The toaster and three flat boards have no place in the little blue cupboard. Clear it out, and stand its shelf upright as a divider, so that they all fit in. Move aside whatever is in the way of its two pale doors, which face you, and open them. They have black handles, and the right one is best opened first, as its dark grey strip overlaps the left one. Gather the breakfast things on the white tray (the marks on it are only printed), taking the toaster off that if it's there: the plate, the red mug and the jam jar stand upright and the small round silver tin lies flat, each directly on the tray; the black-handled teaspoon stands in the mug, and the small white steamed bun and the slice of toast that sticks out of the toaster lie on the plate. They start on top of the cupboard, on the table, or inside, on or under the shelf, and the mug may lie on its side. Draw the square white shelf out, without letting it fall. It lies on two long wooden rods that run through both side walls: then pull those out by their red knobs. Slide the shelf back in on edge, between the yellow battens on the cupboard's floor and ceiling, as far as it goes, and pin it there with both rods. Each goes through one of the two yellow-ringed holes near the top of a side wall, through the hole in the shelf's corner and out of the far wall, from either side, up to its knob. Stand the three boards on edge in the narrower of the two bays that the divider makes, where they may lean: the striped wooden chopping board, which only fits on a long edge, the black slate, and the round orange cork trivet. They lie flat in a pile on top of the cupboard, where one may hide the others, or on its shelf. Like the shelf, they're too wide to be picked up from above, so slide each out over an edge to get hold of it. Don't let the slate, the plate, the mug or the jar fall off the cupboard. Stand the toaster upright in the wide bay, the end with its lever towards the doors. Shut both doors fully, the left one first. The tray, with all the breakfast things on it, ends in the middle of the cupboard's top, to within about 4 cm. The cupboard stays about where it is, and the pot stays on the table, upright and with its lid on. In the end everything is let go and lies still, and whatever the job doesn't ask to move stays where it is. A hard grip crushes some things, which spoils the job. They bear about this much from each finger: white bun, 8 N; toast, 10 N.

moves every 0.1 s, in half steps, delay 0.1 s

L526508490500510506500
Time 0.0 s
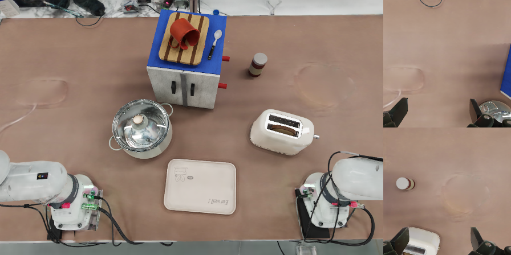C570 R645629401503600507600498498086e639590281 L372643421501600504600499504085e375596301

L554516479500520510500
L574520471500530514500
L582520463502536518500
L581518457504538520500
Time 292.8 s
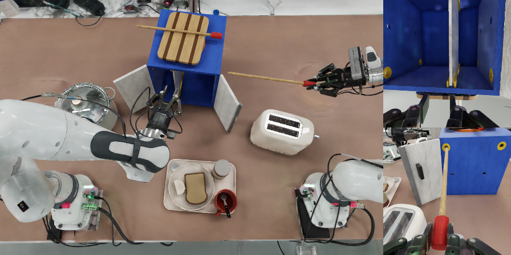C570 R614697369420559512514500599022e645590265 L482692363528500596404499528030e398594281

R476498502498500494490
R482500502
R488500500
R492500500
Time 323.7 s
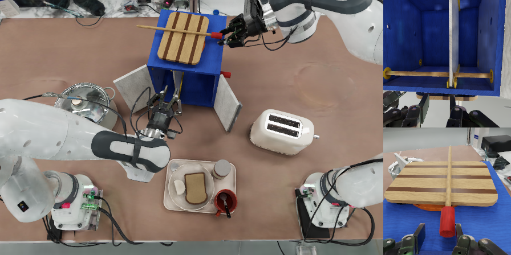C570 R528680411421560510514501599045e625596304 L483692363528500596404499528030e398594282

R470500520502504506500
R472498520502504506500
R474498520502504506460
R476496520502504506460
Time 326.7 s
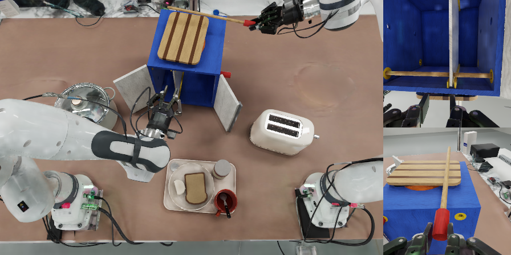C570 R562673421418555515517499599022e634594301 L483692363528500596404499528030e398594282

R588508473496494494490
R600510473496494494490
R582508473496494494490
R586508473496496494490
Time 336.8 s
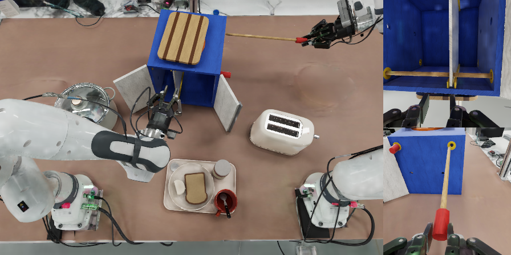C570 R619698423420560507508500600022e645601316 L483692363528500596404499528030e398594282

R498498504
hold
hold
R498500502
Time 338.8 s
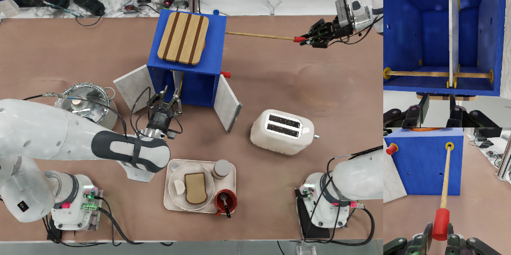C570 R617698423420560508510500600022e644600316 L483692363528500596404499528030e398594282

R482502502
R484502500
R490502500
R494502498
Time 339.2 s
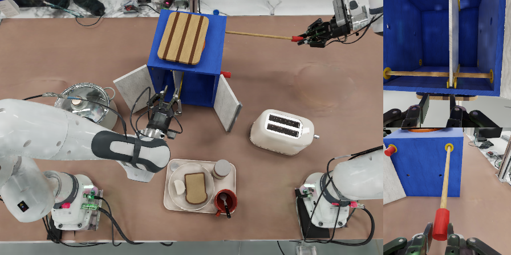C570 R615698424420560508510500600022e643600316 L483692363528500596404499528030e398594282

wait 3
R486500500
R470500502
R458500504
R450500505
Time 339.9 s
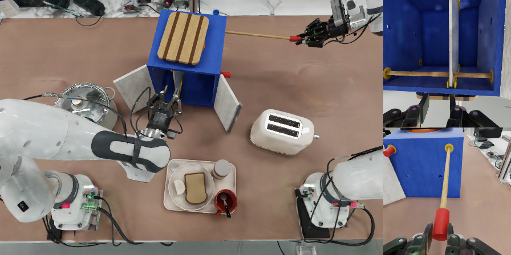C570 R612698424420560508510500600022e642600316 L483692363528500596404499528030e398594282

R450500503
R452498503
R454498503
R454498503
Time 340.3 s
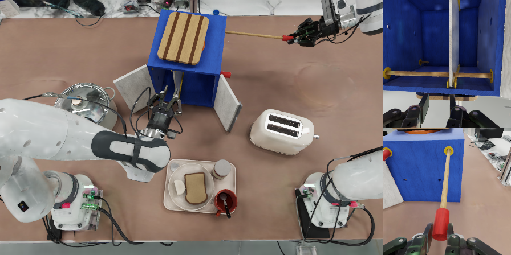C570 R604698426420560508510500600022e640600316 L483692363528500596404499528030e398594282

R454498503
R454498503
R454498505
R454498505
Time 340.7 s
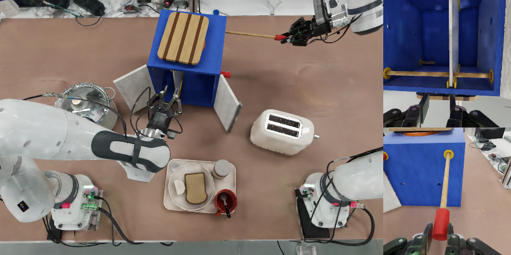C570 R596698426420560508510500600022e638600316 L483692363528500596404499528030e398594282

R454498505
R454498507
R454498507
R454498509
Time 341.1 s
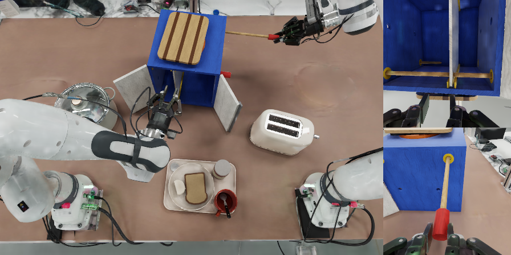C570 R589698427420560508510500599022e637600316 L483692363528500596404499528030e398594282

R456498509
R460498510
R466500510
R476500510
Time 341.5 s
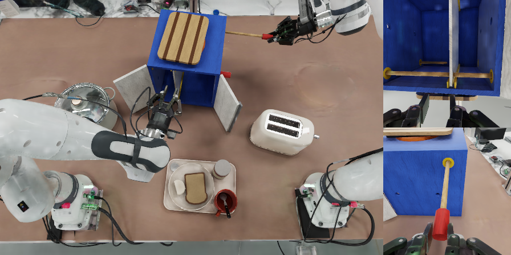C570 R583698427421560509511500599022e635601316 L483692363528500596404499528030e398594282

R478500510
R480500510
R476500512
R474500512
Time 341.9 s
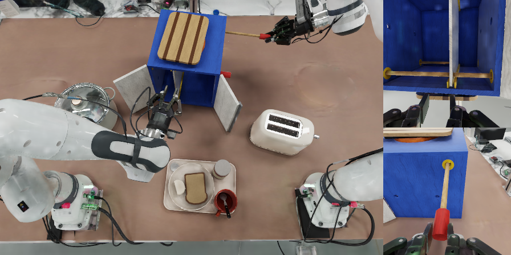C570 R581698427421560509511500599022e634601316 L483692363528500596404499528030e398594282

R472500512
R476500512
R482500512
R486500512
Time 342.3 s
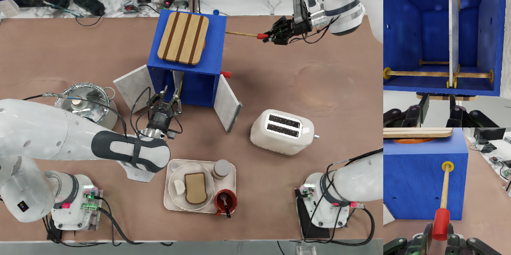C570 R579698427421560509512500599022e634601316 L483692363528500596404499528030e398594282

R490500510
R490502510
R494502508
R498502506
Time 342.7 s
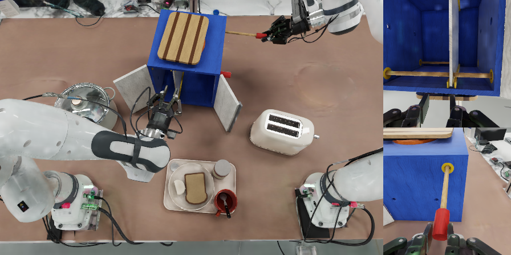C570 R577698428421560508510500599022e634601317 L483692363528500596404499528030e398594282

R502502504
R504500502
R506500500
R508498500
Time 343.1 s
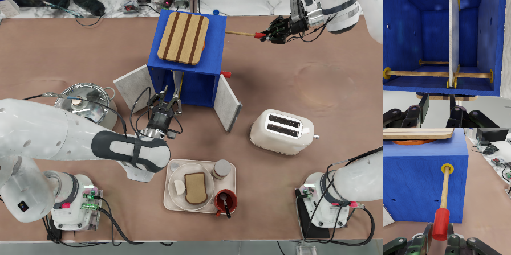C570 R576698429420560507509500600022e633602318 L483692363528500596404499528030e398594282

R508498500
R508498500
R506498498
R504498498
R502498498
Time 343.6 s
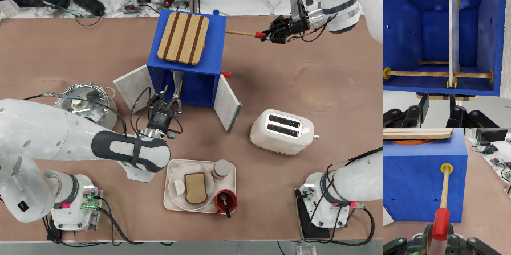C570 R577698429420560508510500600022e633602318 L483692363528500596404499528030e398594282

R502498498
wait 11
R498500498
R494498498
R490498498500502498490
R486496500
R486498500
R486498500
R488500500
R488500500
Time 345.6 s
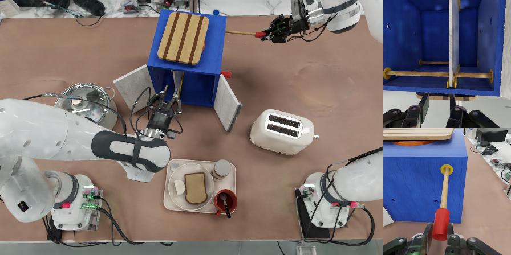C570 R577697429420560508510499600022e633602318 L483692363528500596404499528030e398594282

R488500500
R490502500
R492502498
R496504498
R500504498
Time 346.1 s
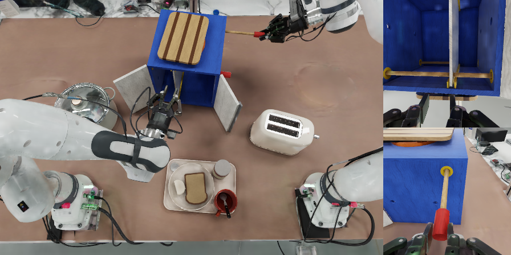C570 R575697429421560508510499600022e633602318 L483692363528500596404499528030e398594282

R504504498
R504504498
R504504498
R504502498
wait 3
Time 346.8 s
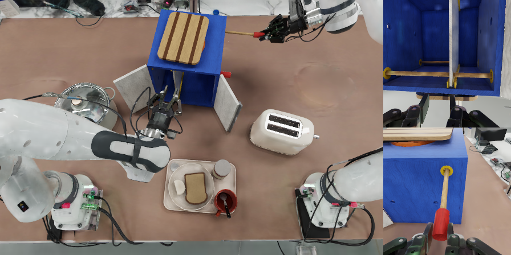C570 R575697429421560509511500599022e633601317 L483692363528500596404499528030e398594282

hold
R498502502
R492502502
R488502502
R482502504
R478500504
R474500504
R472500506
R472500506
R470500508
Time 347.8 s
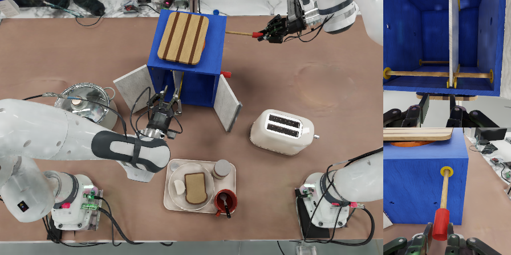C570 R573697429421561509511500599022e632601317 L483692363528500596404499528030e398594282

R470500508
R468500508
R466498508
R464498510
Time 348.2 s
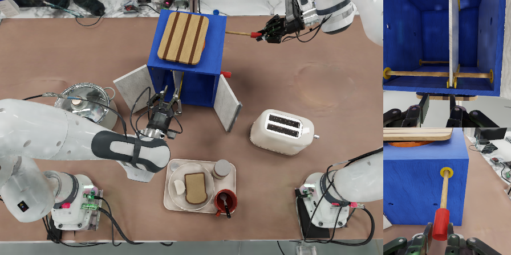C570 R572697429422561509511500599022e632601317 L483692363528500596404499528030e398594282

R462498510
R462498510
R462498510
R466498510
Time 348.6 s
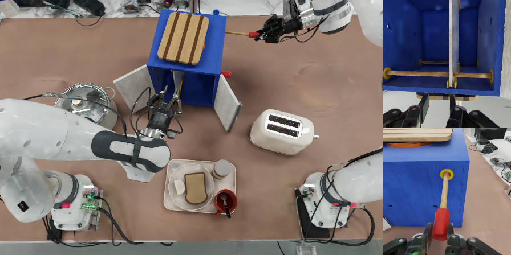C570 R570697429422562509512500599022e631601317 L483692363528500596404499528030e398594282

R470500510
R472500510
R474500510
R474500510
R474500510
R476500510
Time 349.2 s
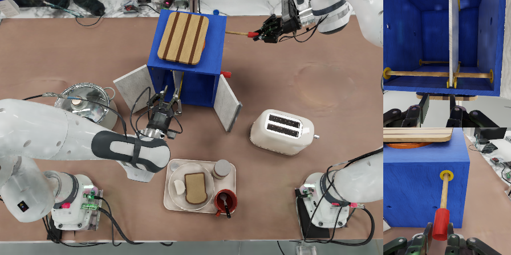C570 R568697429422562509512499599022e631602317 L483692363528500596404499528030e398594282

R480500508
R488500508
R498500506
R504498504
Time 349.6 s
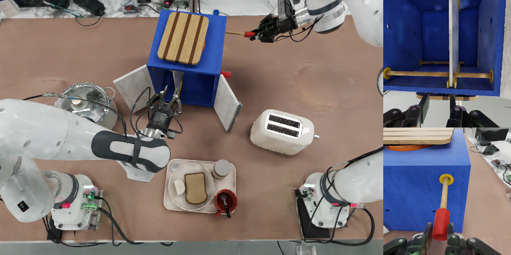C570 R565697430421561508510500599022e630603319 L483692363528500596404499528030e398594282

R508496502
R510496502
R510496500
R510496500
R508496500
